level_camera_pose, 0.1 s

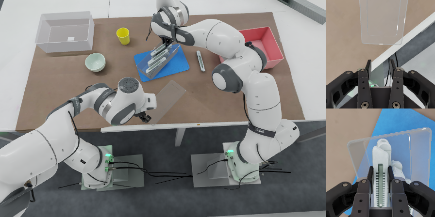R -1 952 796, 0 100 0, 66 0 -75, 23. L -129 936 322, 0 100 0, 77 0 -64, 41. Camera 1026, -2 93 37, 100 2 0
R500738449500600500566500425023 L468734331500600500577500436041

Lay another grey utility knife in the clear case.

R500738448500600499566499425000 L468734331500600500577500437041
